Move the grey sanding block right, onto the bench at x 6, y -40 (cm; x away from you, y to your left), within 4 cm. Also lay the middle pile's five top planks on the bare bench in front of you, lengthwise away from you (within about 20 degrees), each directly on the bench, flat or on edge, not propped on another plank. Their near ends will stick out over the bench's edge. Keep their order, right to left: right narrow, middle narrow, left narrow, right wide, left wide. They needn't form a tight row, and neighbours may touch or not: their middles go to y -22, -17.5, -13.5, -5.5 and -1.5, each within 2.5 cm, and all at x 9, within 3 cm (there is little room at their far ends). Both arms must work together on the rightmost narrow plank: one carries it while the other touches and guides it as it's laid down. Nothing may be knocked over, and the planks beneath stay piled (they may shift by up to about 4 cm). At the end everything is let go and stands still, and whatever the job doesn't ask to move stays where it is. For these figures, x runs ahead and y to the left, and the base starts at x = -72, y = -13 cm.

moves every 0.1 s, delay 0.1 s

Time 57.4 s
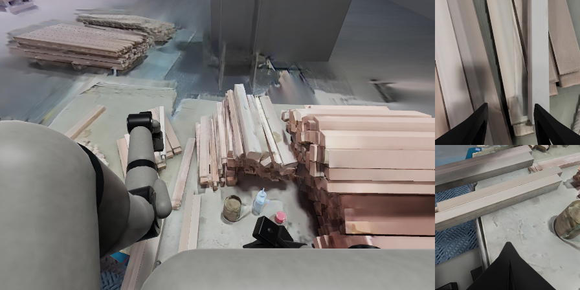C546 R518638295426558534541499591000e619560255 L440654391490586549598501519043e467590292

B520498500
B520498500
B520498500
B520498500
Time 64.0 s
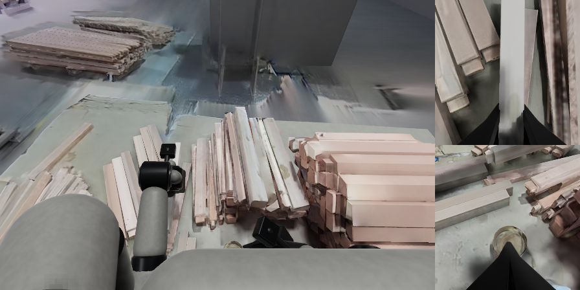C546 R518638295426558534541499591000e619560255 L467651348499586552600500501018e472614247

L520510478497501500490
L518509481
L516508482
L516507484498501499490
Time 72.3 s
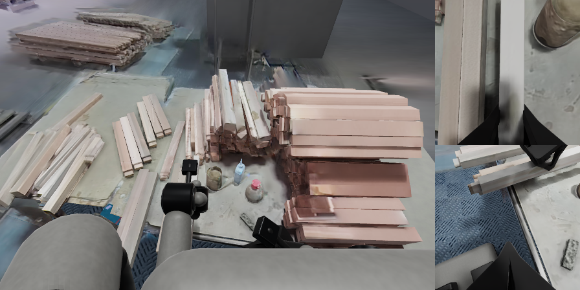C546 R518638295426558534541499591000e619560255 L482654336500587550600500498018e479614236

hold
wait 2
R496502502
R492505504500498500500
R482512508500496500500
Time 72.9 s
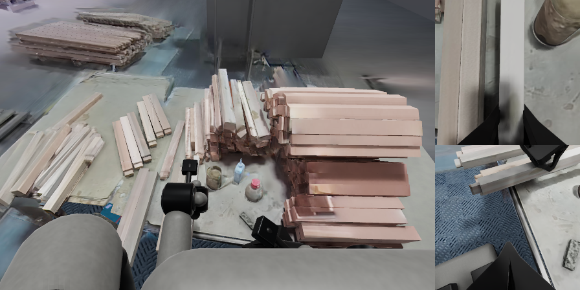C546 R517638295425557534541499591000e618562255 L482654336500587550600500498018e479614236

R474518510500494500500
R479511507500496501500
R478510505500496501500
R476516507499494500500
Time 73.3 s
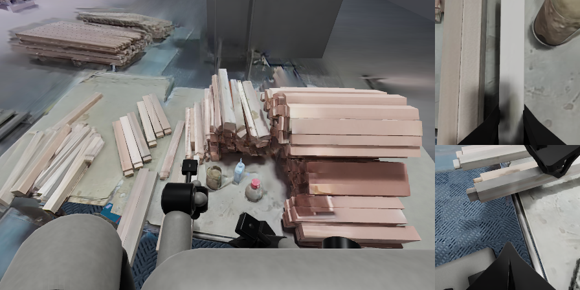C546 R509643299424557530536499593000e614571258 L482654336500587550600500498018e479614236

R478514508500495500500
R476511508500495501500
R473517508500494500500
R478515508500495500500
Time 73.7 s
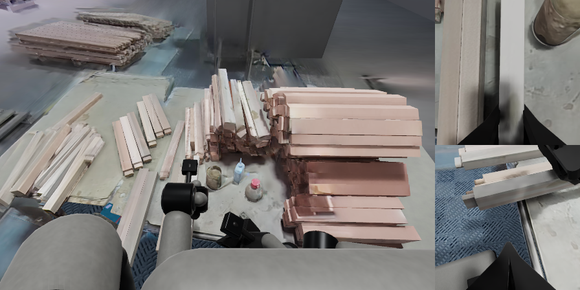C546 R501650302422558524529499596000e608579261 L482654336500587550600500498018e479614236

R476507505500496501500
R477506504500497501500
R481506503
R483502501
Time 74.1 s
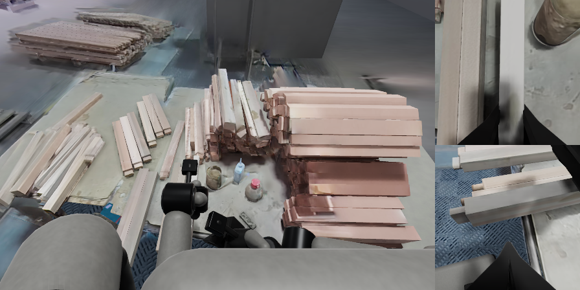C546 R492654305420557521525499597000e601586264 L482654336500587550600500498018e479614236

R486502500
R487501500
R489500500
R491500500
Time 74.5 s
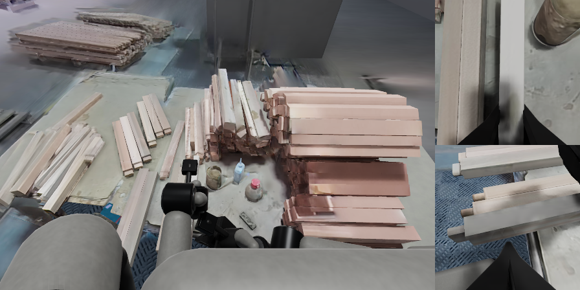C546 R487655305420557520525500597000e597590265 L482654336500587550600500498018e479614236

R491499500
R491499500
R491499500
R491499500
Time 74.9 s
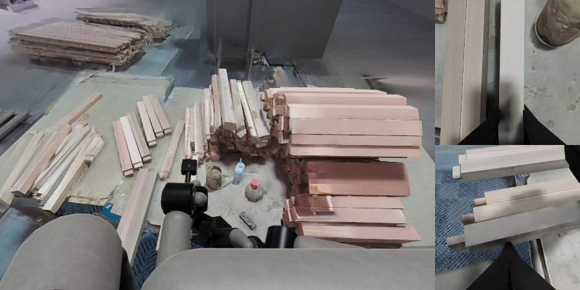C546 R484655305420557520524500597000e595591265 L481654336499587550600502499018e479614236

R494498500 L504499501
R495498500 L505499501
R496497500 L506498501
R496497500 L506498501
R496497500 L506498501
R496497500 L506498501
R496497500 L506498501
R496497500 L506498501
R496497500 L506498501
R496497500 L506498501
R496497500 L506498501
R496497500 L506498501
R496497500 L506498501
R496502500 L506503501
R496506500 L506507501
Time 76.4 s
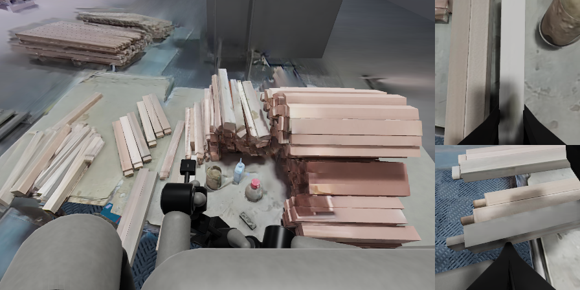C546 R483656305421558520524500597000e594592265 L480654337498587550600503500018e479615235

R496512499 L505513500
R496515499 L505516499
R495516498 L505518499
R496516498 L505518498
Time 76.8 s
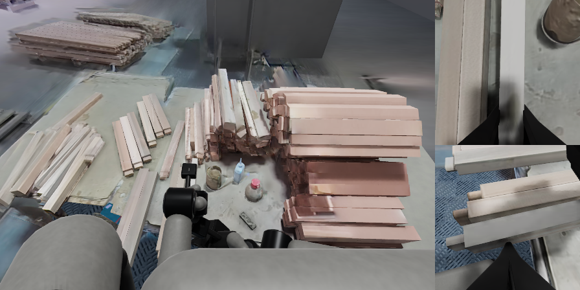C546 R483661306421558521525499597000e592594264 L480660337498587550600503499018e479615235

R496515498 L505517498
R496514498 L505517498
R496510498 L505513499
R496507498 L504509499
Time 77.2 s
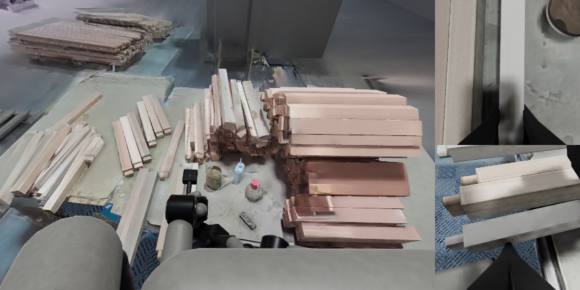C546 R483669306421558521525499597000e590596263 L481667337498587550600503498018e479614234

R496505498 L504507500
R496504499 L504506500
R496502498 L504504500
R496499498 L504501500
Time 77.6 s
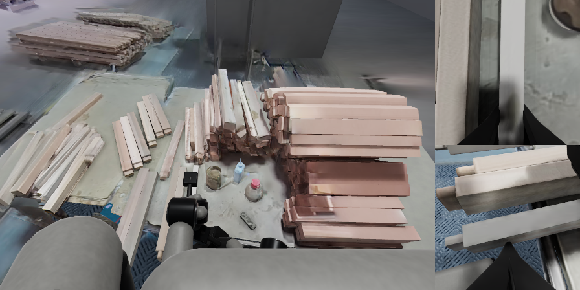C546 R483671306421558521525499597000e589597263 L481669337498587550600503498018e479615234

R503498498 L504499500e507499499
R510498498 L504499500
R516498498 L503500499
R518497499
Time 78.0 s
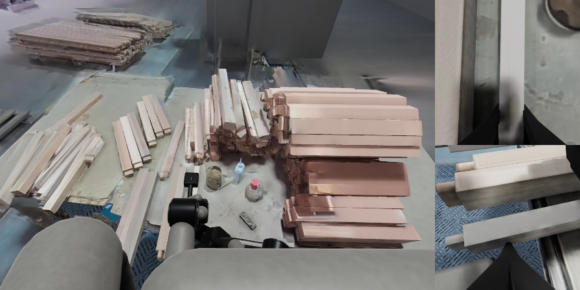C546 R485671305421557521525499597000e589597263 L482670337500587550600501498018e481614234

R513499499 L498499500500500500518
R506500499 L498499500500500500518
R500497500 L498499500500500501517
R500497501
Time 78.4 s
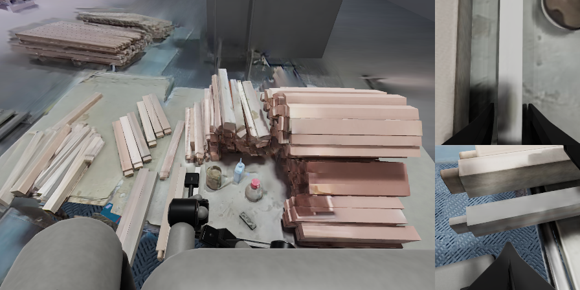C546 R489672304421557521525499597000e592595262 L483670337501587550600500498033e481614234

R500497501 L498499500
R500497501
R500497501
R503494500 L499494501
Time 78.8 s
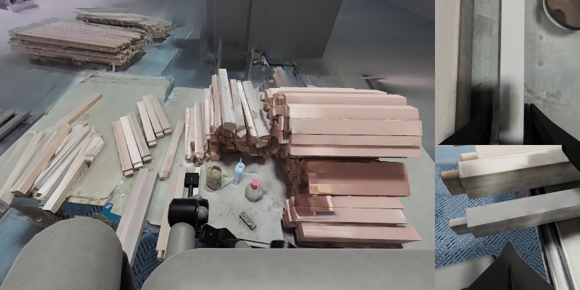C546 R488671304420557520524500597000e592595262 L482670337501587550600500498035e481614234

R506491500 L500490503
R512486499 L500481506
R517482498 L500473510
R520480498 L499467515
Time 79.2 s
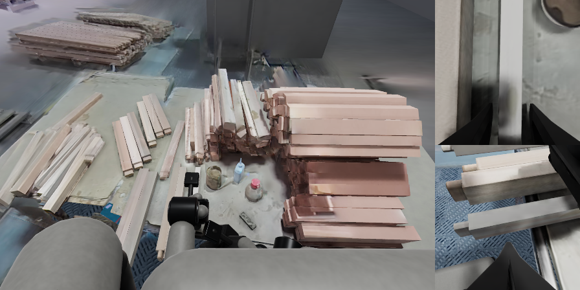C546 R490666305419555520524500597000e596592262 L483668335501588548600500498035e481614234

R521481500 L498463520
R517486500 L498468519
R513491500 L498474515
R508497499 L499484510
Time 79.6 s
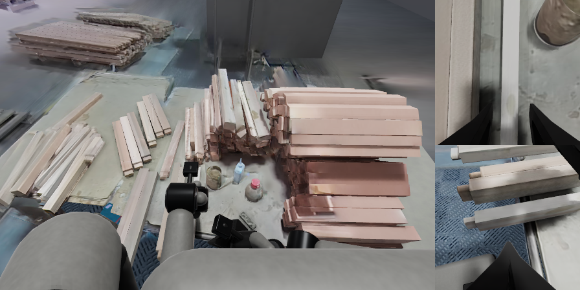C546 R496658305419556520524500597000e602586263 L483659338502588548600499498035e480615238

R504500499 L498487510
R502501499 L498490509
R502501499 L498490509
R502501499 L499490509
R502501499 L499490508
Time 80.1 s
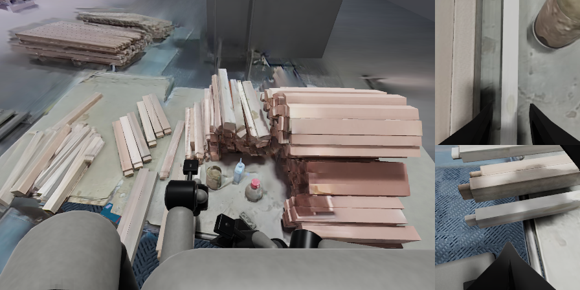C546 R497658305420556520524500597000e603585263 L483657339501588548600499498035e480615239

L499493506
L499496503
L499497502
hold
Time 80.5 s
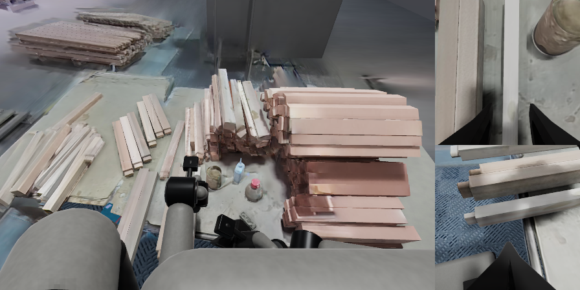C546 R498658305420556520524500597000e603585263 L482656341501587549600500498035e480615240

hold
hold
hold
hold
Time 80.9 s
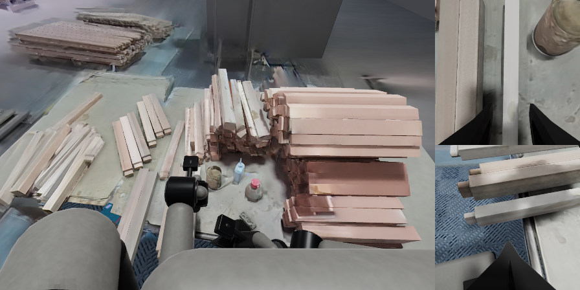C546 R498658305420557520524500597000e603585263 L482656341501587549600500498035e480615240

hold
hold
hold
hold
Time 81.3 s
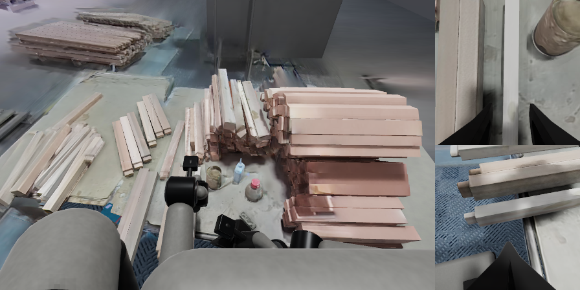C546 R498658305420557520524500597000e603585263 L482656341501587549600500498035e480615240

hold
hold
hold
hold
